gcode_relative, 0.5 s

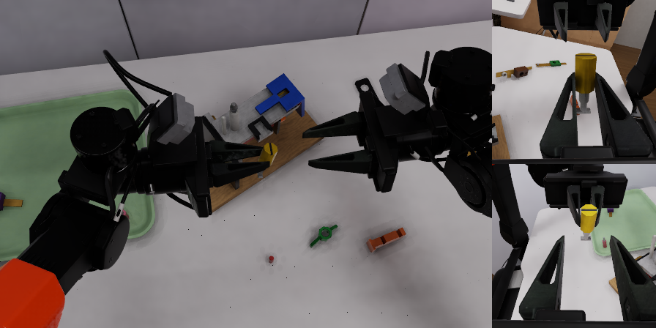R 317 -70 280, 1 100 -2, 98 -1 -22, 37. L 319 -1 265, -2 -100 -1, -97 1 22, 15. Camera 71 47 912, 36 -5 -93, -14 -99 0

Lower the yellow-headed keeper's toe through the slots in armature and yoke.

T1 G91 G1 X3.5 Y30.9 Z-1.7 A1.6 B0.5 C-0.8 S30.0
T2 G91 G1 X-0.1 Y-0.2 Z-0.4 A0.1 B0.1 C-0.1 S0.0
